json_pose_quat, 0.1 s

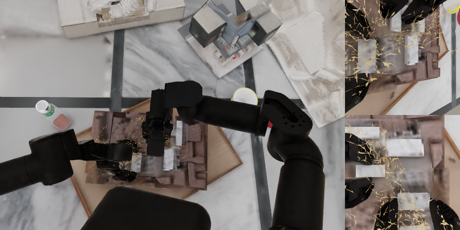R 352 -14 101, -14 1 -99, 8 100 0, 24. L 261 56 93, -5 -60 -80, -100 7 1, 66. Camera 146 -4 1020, 30 -7 -95, -2 -100 7
{"right": {"position": [0.352, -0.014, 0.101], "rotation": [0.072, -0.039, -0.997, -0.003], "gripper": 0.024}, "left": {"position": [0.261, 0.056, 0.093], "rotation": [0.235, 0.648, -0.694, 0.211], "gripper": 0.066}}

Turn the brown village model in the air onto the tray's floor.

{"right": {"position": [0.355, -0.010, 0.103], "rotation": [0.069, 0.039, -0.997, 0.000], "gripper": 0.000}, "left": {"position": [0.253, 0.046, 0.096], "rotation": [0.219, 0.696, -0.643, 0.232], "gripper": 0.025}}
